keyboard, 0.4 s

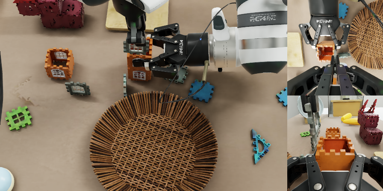R -15 789 575, -98 17 6, 6 1 100, 55. L -8 704 546, 10 100 0, -6 1 -100, 6. Camera 867, 0 86 51, 100 0 0

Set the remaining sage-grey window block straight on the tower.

R> x39 L> x6
